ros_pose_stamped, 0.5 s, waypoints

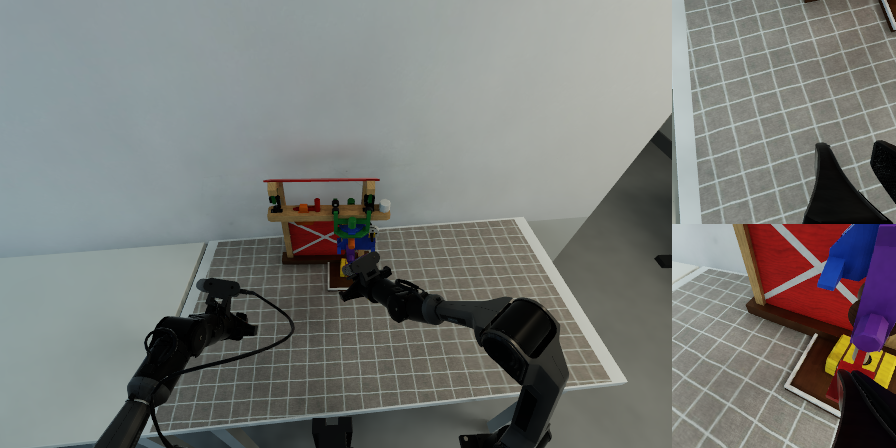R 409 -30 116, 77 38 -51, 47 -88 4, 0. L 266 250 164, 50 -13 -86, -24 -97 1, 31. Camera -101 43 889, 67 -4 -75, -6 -100 0
right_pose: {position: {x: 0.4093, y: -0.0299, z: 0.1160}, orientation: {x: -0.842, y: -0.220, z: -0.482, w: 0.101}}
right_gripper: {position: 0.0000}
left_pose: {position: {x: 0.2661, y: 0.2498, z: 0.1639}, orientation: {x: 0.956, y: -0.117, z: 0.266, w: 0.037}}
left_gripper: {position: 0.0315}

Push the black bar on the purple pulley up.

right_pose: {position: {x: 0.3976, y: -0.0298, z: 0.1263}, orientation: {x: -0.842, y: -0.218, z: -0.483, w: 0.102}}
left_pose: {position: {x: 0.2664, y: 0.2499, z: 0.1642}, orientation: {x: 0.956, y: -0.117, z: 0.267, w: 0.037}}
left_gripper: {position: 0.0310}
